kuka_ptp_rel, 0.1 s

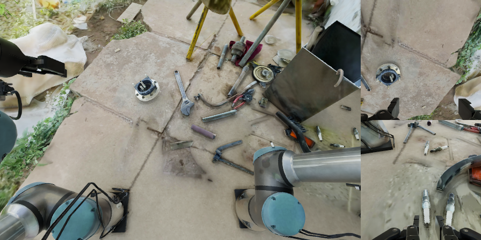R joints -9 -61 99 -83 -84 6, 96 -726 47, 22 67 -71, 95 -31 0, 28. L joints 73 -126 113 -102 -83 -15, 371 365 408, 44 0 -90, 1 100 0, 88. Camera 60 21 782, 41 -4 -91, -2 -100 3

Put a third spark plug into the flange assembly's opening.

R: PTP_REL {A1 0.05, A2 -0.03, A3 0.83, A4 -0.80, A5 0.03, A6 0.04}
R: GRIP(28.2)
